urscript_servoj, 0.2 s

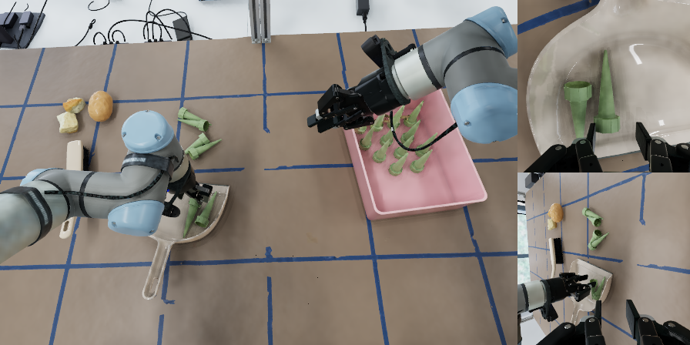R joints 83 -79 106 -108 -44 -13, 541 -114 227, 0 73 -68, 1 -68 -73, 32. L joints -97 -106 -122 -41 90 191, 465 183 36, 0 0 -100, 32 95 0, 50. Camera 177 -14 797, 42 3 -91, -2 -100 -5
servoj([1.4400, -1.3818, 1.8559, -1.8899, -0.7648, -0.2244]) # right
rq_move(163) # right
servoj([-1.6947, -1.8584, -2.1242, -0.7073, 1.5779, 3.3405]) # left
rq_move(109) # left

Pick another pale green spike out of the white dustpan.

servoj([1.4481, -1.3749, 1.8612, -1.8974, -0.7105, -0.2145]) # right
servoj([-1.6937, -1.8563, -2.1237, -0.7089, 1.5773, 3.3414]) # left
